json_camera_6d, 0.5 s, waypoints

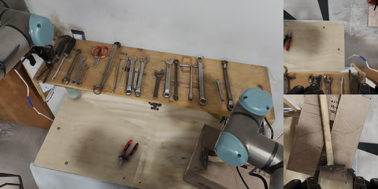R 286 189 834, 0 57 82, -20 81 -56, 52. L -377 -115 881, 0 59 81, -98 -16 12, 60. Camera 1085, 0 -60 -80
{"right": {"position": [0.286, 0.189, 0.834], "rotation": [0.980, 0.163, -0.117, -0.201, 0.807, -0.555], "gripper": 0.052}, "left": {"position": [-0.377, -0.115, 0.881], "rotation": [-0.197, 0.791, -0.580, -0.980, -0.159, 0.116], "gripper": 0.060}}

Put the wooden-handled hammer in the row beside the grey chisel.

{"right": {"position": [0.276, 0.217, 0.882], "rotation": [0.996, 0.070, -0.052, -0.087, 0.801, -0.592], "gripper": 0.053}, "left": {"position": [-0.385, -0.055, 0.794], "rotation": [-0.193, 0.788, -0.585, -0.981, -0.156, 0.113], "gripper": 0.060}}
